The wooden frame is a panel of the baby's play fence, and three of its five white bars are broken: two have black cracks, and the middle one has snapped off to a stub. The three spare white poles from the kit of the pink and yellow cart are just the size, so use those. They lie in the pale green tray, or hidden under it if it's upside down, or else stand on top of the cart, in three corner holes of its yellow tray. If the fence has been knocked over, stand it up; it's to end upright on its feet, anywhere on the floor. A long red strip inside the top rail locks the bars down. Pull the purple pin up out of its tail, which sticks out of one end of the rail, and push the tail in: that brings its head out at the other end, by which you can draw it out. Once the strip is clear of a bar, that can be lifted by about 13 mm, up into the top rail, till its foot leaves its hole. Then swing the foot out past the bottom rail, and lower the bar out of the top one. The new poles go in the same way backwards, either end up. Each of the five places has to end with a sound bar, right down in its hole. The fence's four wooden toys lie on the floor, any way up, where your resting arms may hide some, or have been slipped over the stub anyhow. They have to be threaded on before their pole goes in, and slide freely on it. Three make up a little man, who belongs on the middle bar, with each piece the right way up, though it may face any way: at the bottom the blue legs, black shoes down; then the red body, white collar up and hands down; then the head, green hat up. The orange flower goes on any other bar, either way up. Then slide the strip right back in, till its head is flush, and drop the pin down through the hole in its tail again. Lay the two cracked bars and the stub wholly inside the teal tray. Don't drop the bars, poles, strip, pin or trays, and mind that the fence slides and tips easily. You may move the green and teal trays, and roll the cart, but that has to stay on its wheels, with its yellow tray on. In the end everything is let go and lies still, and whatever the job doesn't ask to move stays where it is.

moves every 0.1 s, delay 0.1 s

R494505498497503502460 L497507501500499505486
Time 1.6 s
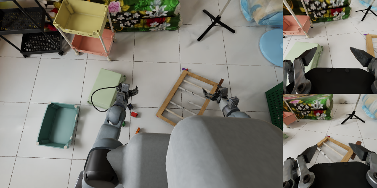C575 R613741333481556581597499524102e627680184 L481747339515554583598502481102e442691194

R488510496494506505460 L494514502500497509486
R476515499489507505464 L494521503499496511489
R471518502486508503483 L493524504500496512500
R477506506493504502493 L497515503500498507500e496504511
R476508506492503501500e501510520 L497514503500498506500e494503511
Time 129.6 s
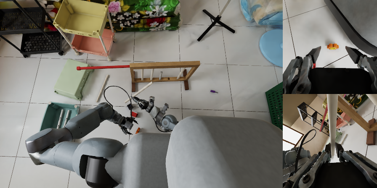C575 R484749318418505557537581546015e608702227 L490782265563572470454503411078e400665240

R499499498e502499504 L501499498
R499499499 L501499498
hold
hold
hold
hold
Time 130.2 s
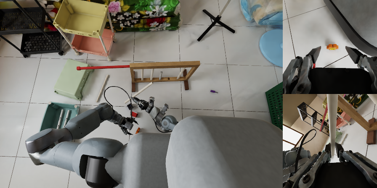C575 R484749317418506557537581545015e609702227 L490782264563571470454503411078e401665239

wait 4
L502510499
L504519498
L506523496
L505521498
L503514500
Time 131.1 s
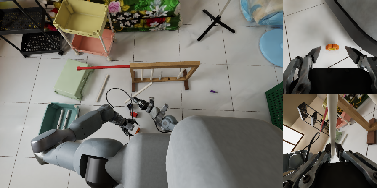C575 R484749317418505557537581545015e609702227 L492789263563571469453503412078e403669239

L503511500
L503511500
L504511499
L502508501
L502506501
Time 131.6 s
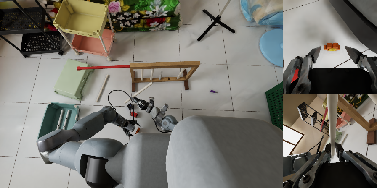C575 R483749317418505557537581545015e609702227 L493794262563571469453503412078e406673239

L503506501
L504507500
L503508501
L502507501
L501504501500499501460
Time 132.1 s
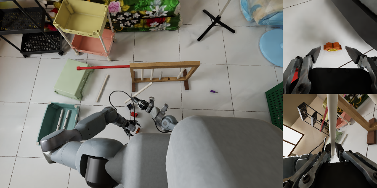C575 R483749317418505557537581545015e609702227 L494797261563571469453503412078e408675239

L501501501500499501460
L501500501500500500460
L501500501500500500460
L500500501500500500460
L500500501500500500460
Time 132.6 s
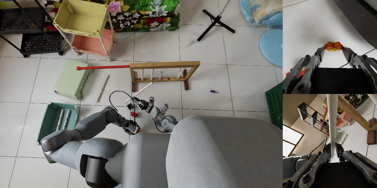C575 R483749317418505557537581545015e609702227 L494798262563572470454503411054e408675239

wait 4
L500485500
L500470500
L498454500497497497490
L498444499495494494490
L494442502494493494490
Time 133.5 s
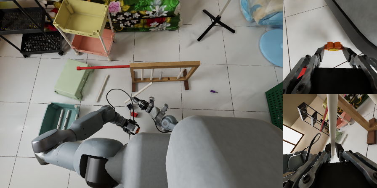C575 R483749317418505557537581545015e609702227 L494784262566569470457502410054e402667239

L495442504493493493490
L498444512493492492490
L500446518493492493490
L503448525493492494490
L504450530493492494490
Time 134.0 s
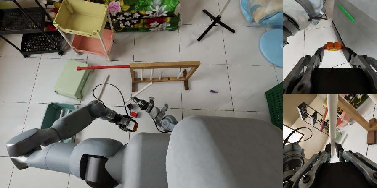C575 R483749317418505557537581545015e609702227 L493756267579555472471493405054e393651238

L506453536494491494490e497492500
L507457539494491495490e499497500
L510459541494491495490
L510462543494492495490
L512465546494491495490
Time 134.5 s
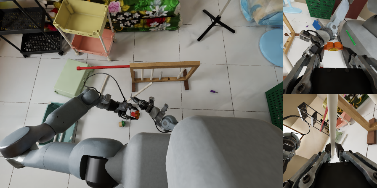C575 R483749317418505557537581545015e609702227 L497733285588543479485482403054e392648240

L514467549493491496490
L513474542494493497490
L512479538496493498490
L510483533496494499490
L507488522497496499490
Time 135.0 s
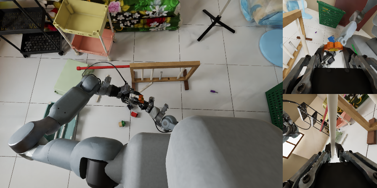C575 R483749317418505557537581545015e609702227 L503719305592537486497472404054e396654245

L508489523497495499490
L511490528495494499490
L514487534495494498490
L509491524497496499490
L510494524496495500490
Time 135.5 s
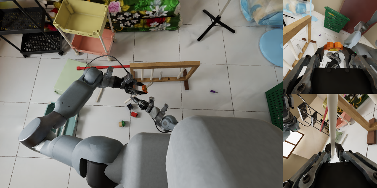C575 R483749317418505557537581545015e609702227 L508714317594534492505465407054e400660250

L514496530493493501490
L517495534493492500490
L510496522496495500490
L512504519494495502490
L518511524491492504490
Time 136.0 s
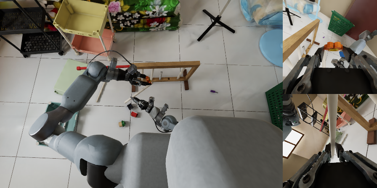C575 R483749317418505557537581545015e609702227 L514712330594535498515456412054e405666256

L520510523492493503490
L515515513492494504490
L512520507492494505490
L512520502493496504490e503499509
L509514500495498503490e500494510
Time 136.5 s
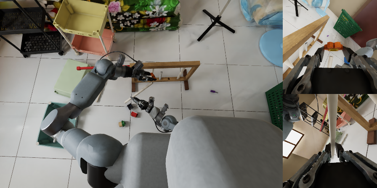C575 R483749317418505557537581545015e609702227 L522720337591542504529445421054e411672261

L504513499496498503490
L503511499497498503490
L504511497497499502490e498494506
L504509496497499501490e496490508
L501509498498499502490
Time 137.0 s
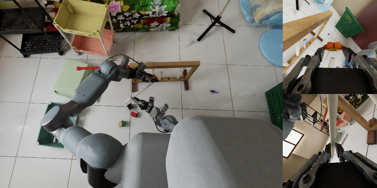C575 R483749317418505557537581545015e609702227 L525725337589545504533442426054e411670265

L501509498498499503490
L503508498498499502490
L504505498e498491508
L503503498e497490508
L498504500
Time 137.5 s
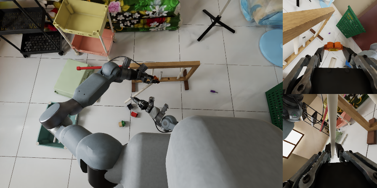C575 R483749317418505557537581545015e609702227 L527728336588547504536441428054e410668267

L499501500
hold
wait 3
L496503496499500501490
L491506492
L490506491
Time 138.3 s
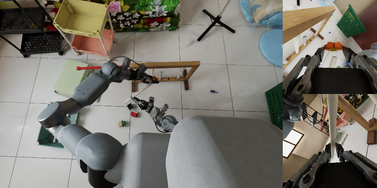C575 R483749317418505557537581545015e609702227 L525729336587549504536441428054e409666267

L492503491e491486500
L496498494e492484503
L496497497
L499494498
L499494498
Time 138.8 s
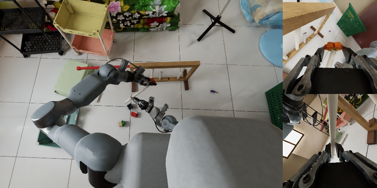C575 R483749317418505557537581545015e609702227 L522729333587549504536440428054e406661267

L498496498501500499490
L498497498502500497490e495490502
L498499498503501495490e496491502
L498501498503502495490
L498502499503501496490
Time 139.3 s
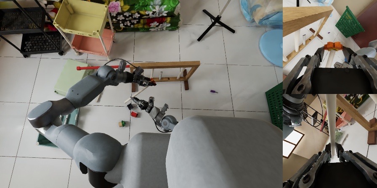C575 R483748317418505557536581546015e609702227 L521728332590544505533441426054e404658266

L498503499503500496490
L498503498503501494490
L497504497503501493490
L496505498505501491490
L496505498507502490490
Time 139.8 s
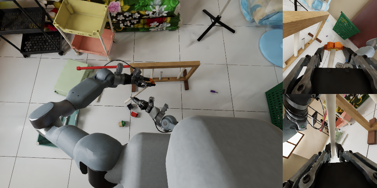C575 R483748317418505557537581546015e609702227 L521728332594533506525444421054e405660265

L497506498505502491490
L497506499504501493490
L498504499502500496490
L499503500
hold
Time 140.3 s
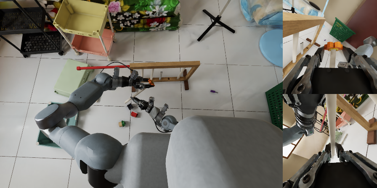C575 R483749317418506557537581545015e609702227 L520729331598521506517447417054e407664264

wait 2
L500498505500498499490
L500496510499496497490
L500494514499495495490
L499493516500494495490
L499494515500494496490
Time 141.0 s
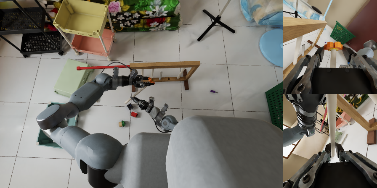C575 R483749317418505557537581545015e609702227 L520727335598516511518445418054e408666264

L499495514499495497490
L500496509499497498490
L501500504498500502490
L503502502496502506490
L506501503494503511490
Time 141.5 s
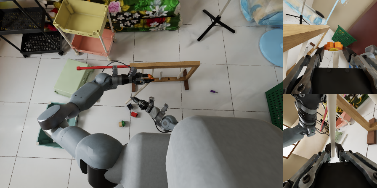C575 R483749317418505557537581545015e609702227 L520726340598516516522443421054e408666265

L506500503493503513490
L505499502493504513490
L503501502493505514490
L502500503495504512490
L503498503496503509490
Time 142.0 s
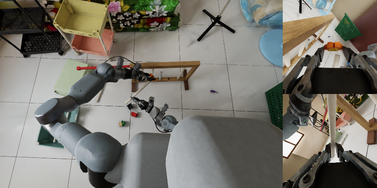C575 R483749317418505557537581545015e609702227 L521728341592539507532439428054e408661270

L503500500498502505490
hold
L500501499
L500501499
hold
L498503493
L496505488499500501490
